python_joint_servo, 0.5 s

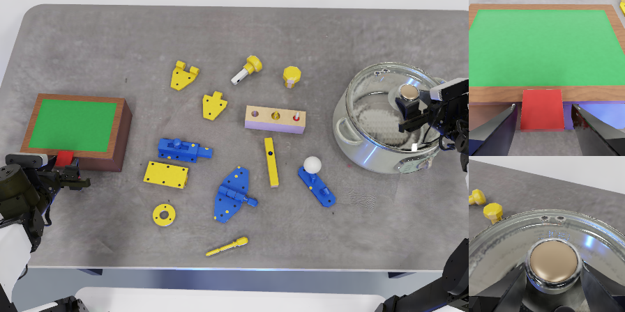R joints -22 97 67 -7 -40 -26, 464 -374 178, 79 35 -50, 41 -91 0, 45. L joints 23 78 25 17 21 15, 341 380 82, 82 -4 -57, -5 -100 0, 47. Camera 2 1 882, 41 0 -91, 1 -100 1
right.servo_j([-0.379, 1.691, 1.174, -0.118, -0.704, -0.457])
right.gripper.move(0.045)
left.servo_j([0.404, 1.354, 0.439, 0.300, 0.370, 0.256])
left.gripper.move(0.047)

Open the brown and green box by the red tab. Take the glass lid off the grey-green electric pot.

right.servo_j([-0.379, 1.691, 1.174, -0.117, -0.704, -0.456])
right.gripper.move(0.000)
left.servo_j([0.404, 1.354, 0.438, 0.301, 0.368, 0.256])
left.gripper.move(0.035)
